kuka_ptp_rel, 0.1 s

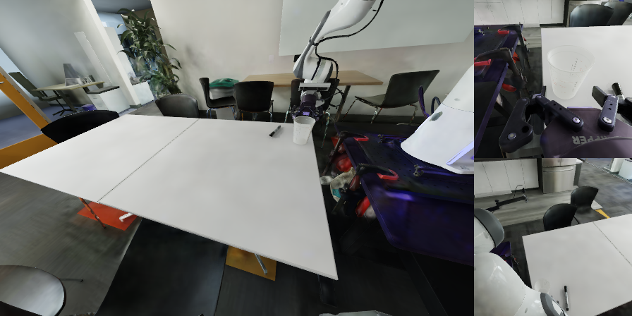R joints -53 47 -3 -109 38 99 14, 342 -235 74, 12 88 -47, 99 -14 -1, 88. Camera 457 499 404, 27 -74 -61, -96 -28 -8

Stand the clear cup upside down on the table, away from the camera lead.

PTP_REL {A1 0.38, A2 0.10, A3 0.34, A4 -0.92, A5 0.54, A6 1.16, A7 -0.27}
